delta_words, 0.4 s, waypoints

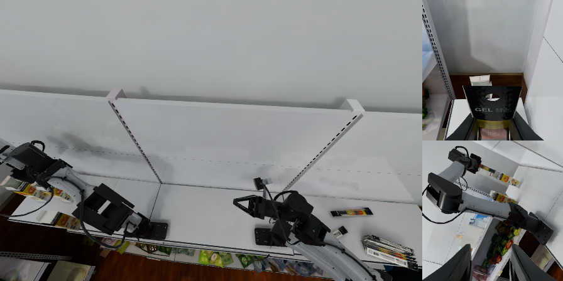R 92 586 182, -98 4 21, 12 91 40, 32. L -730 536 296, -96 26 14, 15 -1 99, 24. Camera 882, 0 78 62, 100 0 0

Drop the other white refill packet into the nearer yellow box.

R right 0 tipaway 0 close 1 L left 5 up 5 near 3 ccw 1 close 10
